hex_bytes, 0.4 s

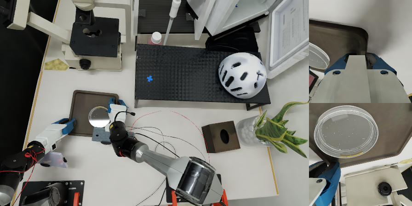R -66 833 211, -13 78 62, -97 -22 7, 12. L -255 843 122, 28 80 52, -96 28 8, 12. Camera 854, 12 96 25, 99 -13 0

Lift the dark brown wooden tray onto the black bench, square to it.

6ED88D6D9802810800FFF6F67946CD7FD80B7FEFFF
